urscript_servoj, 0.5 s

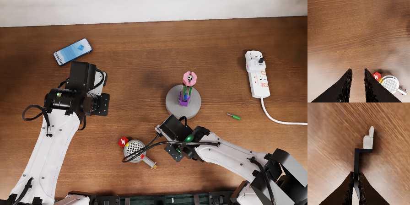R joints 45 89 41 -30 0 2, 198 -51 20, 16 15 -98, 69 -72 0, 7. L joints -10 82 69 -57 0 0, 314 196 176, 34 -6 -94, -17 -98 0, 22. Camera 33 24 906, 35 0 -94, -4 -100 -1
servoj([0.7827, 1.5555, 0.7225, -0.5284, 0.0049, 0.0277]) # right
rq_move(237) # right
servoj([-0.1778, 1.4298, 1.2118, -1.0019, 0.0039, 0.0008]) # left
rq_move(196) # left

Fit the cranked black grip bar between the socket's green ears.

servoj([0.7994, 1.6216, 0.7717, -0.4633, -0.0147, -0.0663]) # right
rq_move(255) # right
